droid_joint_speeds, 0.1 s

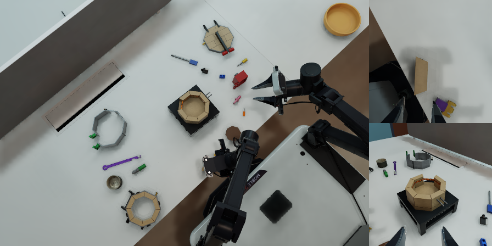R joints -4 49 33 -7 -51 -19, 279 -190 221, 63 73 -27, 76 -65 0, 38. L joints -65 110 82 -79 -26 -128, 195 72 74, 25 41 -88, 86 -51 1, 29. Camera 204 200 1200, 17 -13 -98, -69 -73 -2

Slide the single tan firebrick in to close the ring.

[0.01, -0.01, 0.00, 0.02, 0.01, 0.00, 0.57, 0.00, 0.00, -0.01, 0.00, 0.00, 0.00, 0.66]
